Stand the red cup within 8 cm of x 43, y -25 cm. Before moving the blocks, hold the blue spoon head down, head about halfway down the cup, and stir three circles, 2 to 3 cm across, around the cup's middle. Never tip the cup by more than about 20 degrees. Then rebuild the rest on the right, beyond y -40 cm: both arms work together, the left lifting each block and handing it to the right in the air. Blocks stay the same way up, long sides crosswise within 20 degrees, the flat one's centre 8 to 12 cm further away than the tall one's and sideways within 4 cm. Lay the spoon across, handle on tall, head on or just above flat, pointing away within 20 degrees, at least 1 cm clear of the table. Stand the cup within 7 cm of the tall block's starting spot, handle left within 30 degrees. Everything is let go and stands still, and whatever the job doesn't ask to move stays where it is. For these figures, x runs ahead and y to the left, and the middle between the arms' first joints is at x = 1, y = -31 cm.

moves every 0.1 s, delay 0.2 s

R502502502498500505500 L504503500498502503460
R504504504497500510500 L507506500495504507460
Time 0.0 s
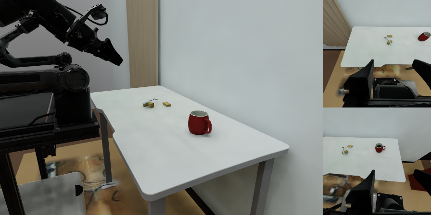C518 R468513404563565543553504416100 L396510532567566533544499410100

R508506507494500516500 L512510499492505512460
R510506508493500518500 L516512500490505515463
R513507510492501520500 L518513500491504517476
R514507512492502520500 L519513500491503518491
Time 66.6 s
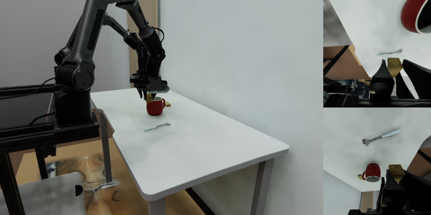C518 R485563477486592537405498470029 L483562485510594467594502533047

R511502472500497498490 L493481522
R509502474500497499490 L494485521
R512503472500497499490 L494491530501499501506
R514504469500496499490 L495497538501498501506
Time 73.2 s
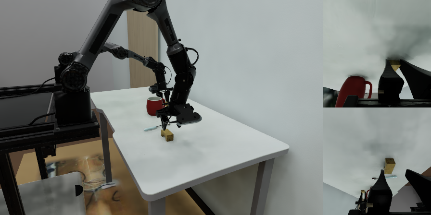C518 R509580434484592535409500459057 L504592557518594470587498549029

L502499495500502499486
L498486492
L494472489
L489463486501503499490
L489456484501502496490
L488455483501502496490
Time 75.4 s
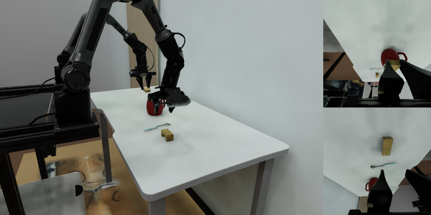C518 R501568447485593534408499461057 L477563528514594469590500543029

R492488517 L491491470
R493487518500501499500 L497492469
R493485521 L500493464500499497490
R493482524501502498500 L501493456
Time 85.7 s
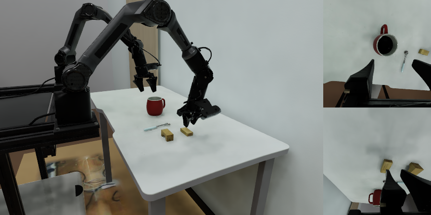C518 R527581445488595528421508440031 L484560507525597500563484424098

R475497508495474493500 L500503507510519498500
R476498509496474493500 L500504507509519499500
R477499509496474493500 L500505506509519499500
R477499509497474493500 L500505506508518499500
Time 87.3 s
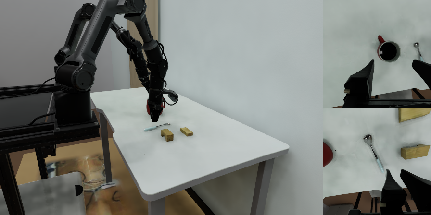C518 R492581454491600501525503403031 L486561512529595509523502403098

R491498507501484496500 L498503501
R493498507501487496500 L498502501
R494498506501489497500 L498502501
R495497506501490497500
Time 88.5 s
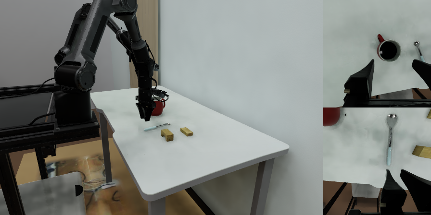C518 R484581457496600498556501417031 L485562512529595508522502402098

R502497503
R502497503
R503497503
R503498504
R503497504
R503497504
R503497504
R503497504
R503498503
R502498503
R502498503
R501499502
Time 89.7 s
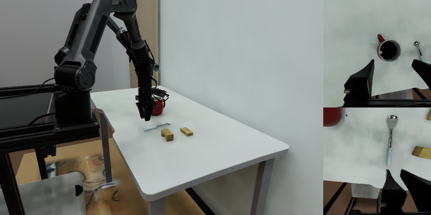C518 R484581457497600499557501418031 L485562512529595508522502402098

hold
hold
hold
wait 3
R500507501 L505510500500499500500
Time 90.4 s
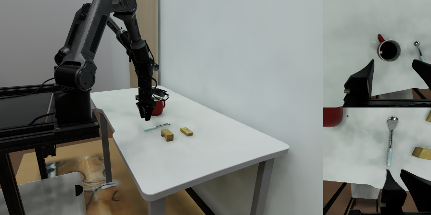C518 R484581458497600499557501418031 L485562512529595508522502402098

R500515501 L509521500500498500500
R500524500 L513530501
R499529498 L516532502501498499500
R499527499 L518530503
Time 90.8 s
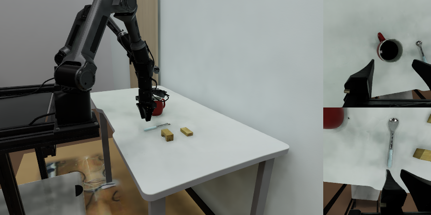C518 R484583458498600500557501418031 L485567512528596508523502403098

R500524499 L518528503
R501518501 L516525503
R501515501 L515523502
R502513502 L513517502
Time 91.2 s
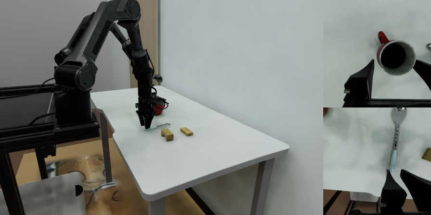C518 R484591457498600499557501418031 L489578513527596509525503403098

R502513502 L511512501
R502509502 L509505500
R501506501 L508501500
R501503501500500500477 L507499500500500498471
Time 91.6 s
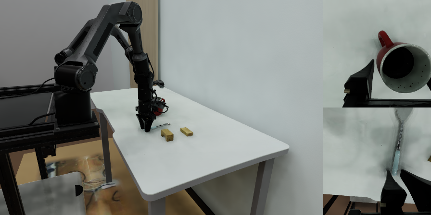C518 R484594458498600499557501418031 L491584513527596510525503403098

R501503501499500500477 L506498500500500498471
R501503500499500501490 L505498500500500498480
R501503500 L505498500500500498480
R501503500 L505498500500500498480
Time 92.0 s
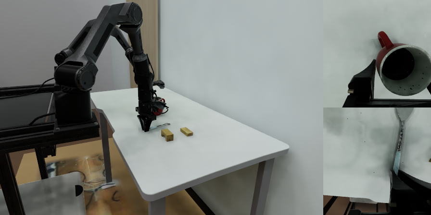C518 R484594458498600500557501418011 L491585513528596509525502403090

R500503500 L505498500
R500489500500500500505 L505485500
R500476500 L505471500
R505465495 L504459504
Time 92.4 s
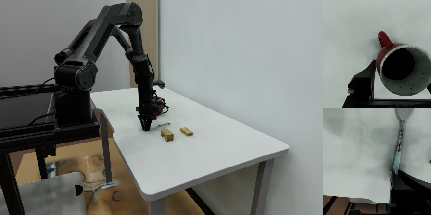C518 R484594458498600500558501418011 L491585513528596510526502403090

R509461488 L505446507
R507473486497500502500 L508452508500501496490
R506486486497501503500 L508464507500501496490
R504495488498501503500 L506476507500501497490
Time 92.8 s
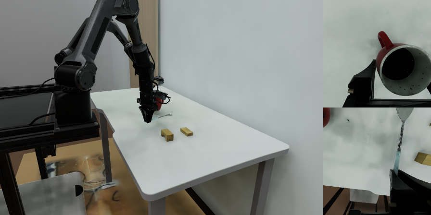C518 R487583459500600502559502419011 L489577515526596510526503403090

R504497490 L505480507
R503498491 L506481505501501497490
R501499493 L508481502501501496490
R499500494 L509481500500501495490
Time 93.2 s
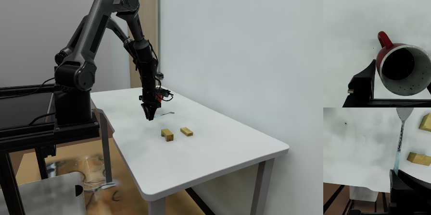C518 R489581457499600501559502419011 L489574518525596510526503403090

R498500495 L510482500500501495490
R498500495 L510482500500501495490
R498500495 L511482499500501495490
R499500496 L512482499500501495490
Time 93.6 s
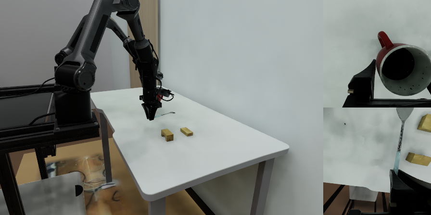C518 R489580456499600501559502419011 L488573518524597510526503404090

R499500497 L512482499500501495490
L512482500500501495490
L512482500500501495490
L512482500500501495490
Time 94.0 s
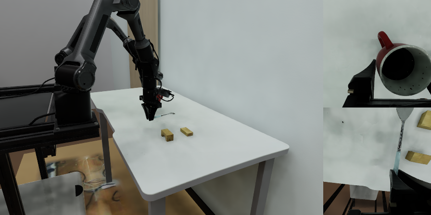C518 R489580455498600500558502418011 L488573518524597510526503403090

L512482499500501495490
L512482499500501495490
L512482499500501495490
L512482500500501495490
L512482500500501495490
L512482499500501495490
L512482499500501495490
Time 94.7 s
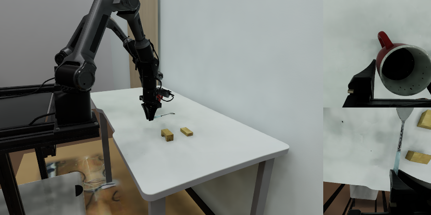C518 R489580455497600500558502418011 L488573518524597510525503403090

L512482499500501495490
L512482500500501495490
L512482500500501495490
L512482499500501495490
L512482499500501495490
L512482499500500495490
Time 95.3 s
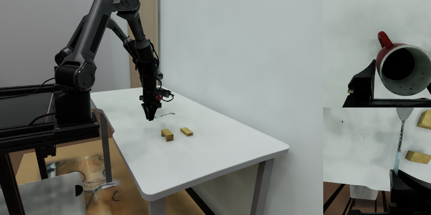C518 R489580455497600500558502418011 L488573518524597509525503403090

L512482500500500495490
L512482500500500495490
R510499490498504502500 L510482504501495495490
R520498479497508504500 L509483509501491495490
R528497472497510505500 L508483513501486495490
R532496472497510505500 L506484515501485495490
R531496475498509505500 L505484516501485496490
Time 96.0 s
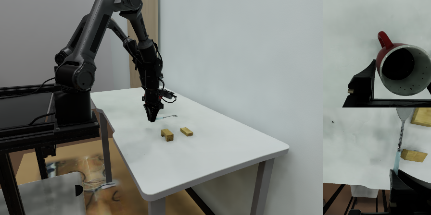C518 R492580450494600497553501415011 L488573519524596511531503405090

R525506481498508504500 L504485518501482496490
R518517486498506503500 L503485520501480496490
R510521493499503502500 L503485522501478496490
R506519499 L502486524502477496490
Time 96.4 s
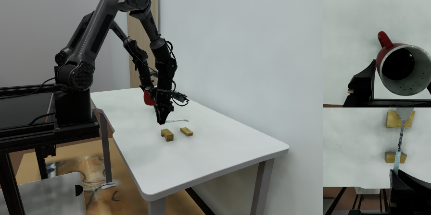C518 R501580441489599495543501410011 L486573524522596516549503413090

R505515504 L501487524502477497490
R506512505 L501487524502477497490
R506508505 L501488525502477497490
R506505505 L502489526502476497490
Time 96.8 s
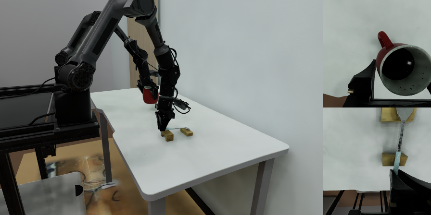C518 R501585438485599493542500409011 L484573530518596522570503429090

R506503505501500498522 L503491524503476497490
R505503505501500499522 L504493522503477497490
R505503505501501499512 L504496518503477497490
R505502505 L505497515503477498490
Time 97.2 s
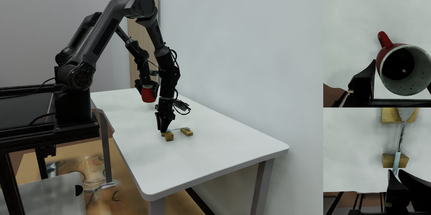C518 R502586438486599494542500409026 L482574537511596526587503451090

R505488504 L506501511503477498490
R504474504 L506504508503477498490
R502462503501500499540 L506504506502481498490
R498457501501500499540 L506502505502486498490
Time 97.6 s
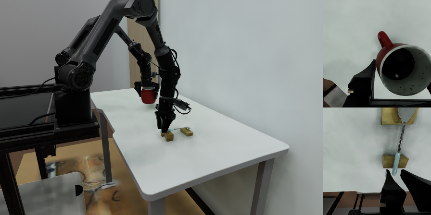C518 R502584439486599494542501409032 L481577540504595530597504475090

R495460499500500500540 L506499504502491499490
R484467494500500500533 L506499504502495499490
R474472489499500501520 L506501504502497499490
R476482491499500501506 L506498504502498499490
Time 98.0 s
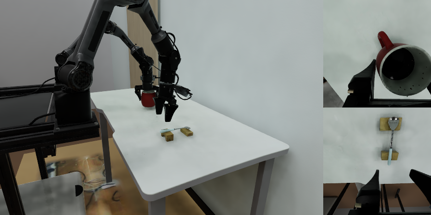C518 R502570439488599496541501409087 L481582540500595530599503489090

R480489494 L507499504502499498490
R483492495 L509501504503500497490
R488495497 L508500503502500498490
R494498500 L507499503
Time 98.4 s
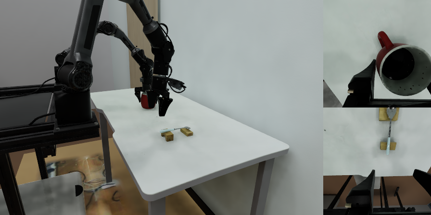C518 R496564436487599495542501409099 L480584540499595530600504491090

R498500502 L506499503502501499514
R498500502 L505499503502501499509
R498500502 L505498502502501499507
R498500502 L504497502
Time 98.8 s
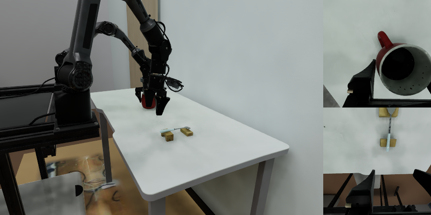C518 R494563435487599495542501409099 L481585541500595531600503492094

R498501502 L503484497
R498501502 L503471492
L501459488
L498454484
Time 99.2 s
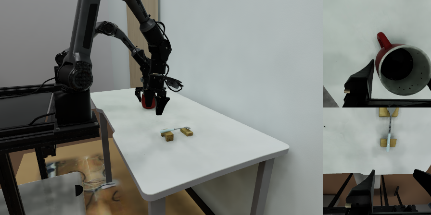C518 R494563435487599495542501409099 L482583541501595532600502492098

L497456483
L495469488
L488478489
L484483490
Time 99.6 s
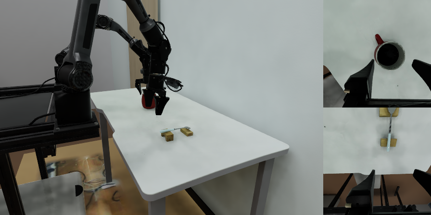C518 R493563435487599495542501409099 L483570537503595532600500492098

L482485490
L484486491
L486488492
L489490494
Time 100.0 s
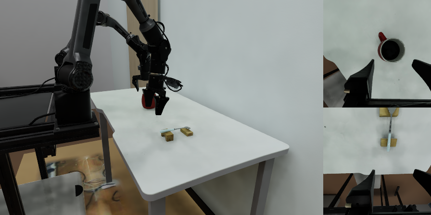C518 R493563435487599495541501409099 L479566534502595532600501491098

L490492495
L490493496
L490493496
L490493496
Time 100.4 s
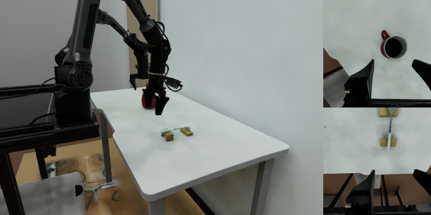C518 R493563435487599495541501409099 L476564532502595532600501491098

L492493496
L495494497
L497495498
L499495499
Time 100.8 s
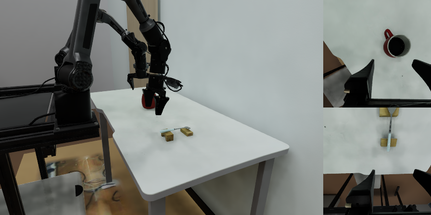C518 R493563435487599495541501409099 L473563531501595532600502492098

L499495499
L499495499
L500495499
L500496499
L499496499
L500495499
L500496499
L500496499
L500495499
L500495499
L500496499
L500496499
L500495499
L500495499
L499496499
L499496499
L500495499
L500495499
L500495499
L500495499
L500495499
L500495499
L500496500
L499497501
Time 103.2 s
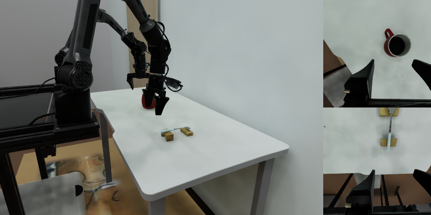C518 R493563435487599495541501409099 L473563530501595532600502492098

L499499502
L499499501
hold
hold
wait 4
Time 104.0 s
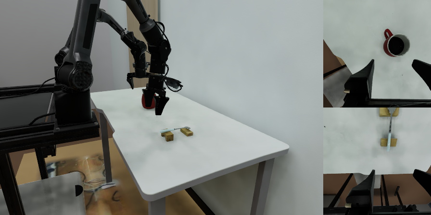C518 R493563435487599495541501409099 L473562530501595532600502491098

hold
hold
hold
hold
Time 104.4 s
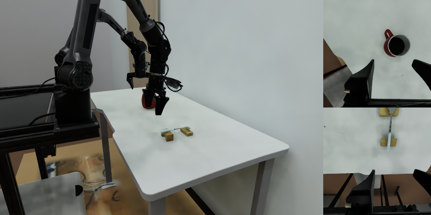C518 R493563435487599495541501409099 L473562530501595533600502491098

hold
